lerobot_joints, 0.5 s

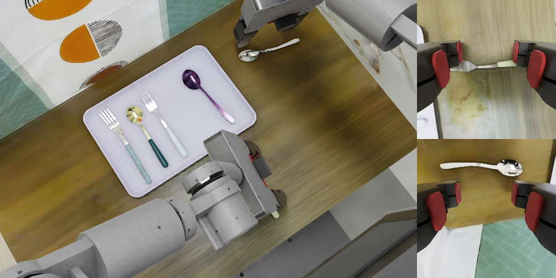R joints 21 113 64 45 -150 -59 16, 586 -296 54, 22 -5 -97, 25 97 0, 106. L joints -47 110 -161 96 39 37 4, 279 -78 25, -6 -36 -93, -99 17 0, 106. Camera 222 128 1032, 20 -14 -97, -56 -83 0
{"right_j1.pos": 21.0, "right_j2.pos": 113.4, "right_j3.pos": 64.4, "right_j4.pos": 44.7, "right_j5.pos": -149.8, "right_j6.pos": -59.1, "right_j7.pos": 15.6, "right_grip.pos": 100, "left_j1.pos": -46.9, "left_j2.pos": 110.3, "left_j3.pos": -161.5, "left_j4.pos": 96.3, "left_j5.pos": 39.3, "left_j6.pos": 36.7, "left_j7.pos": 4.4, "left_grip.pos": 100}

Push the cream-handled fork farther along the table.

{"right_j1.pos": 21.0, "right_j2.pos": 113.4, "right_j3.pos": 64.4, "right_j4.pos": 44.7, "right_j5.pos": -149.8, "right_j6.pos": -59.1, "right_j7.pos": 15.6, "right_grip.pos": 100, "left_j1.pos": -48.7, "left_j2.pos": 109.9, "left_j3.pos": -161.9, "left_j4.pos": 96.9, "left_j5.pos": 38.1, "left_j6.pos": 40.2, "left_j7.pos": 4.7, "left_grip.pos": 100}
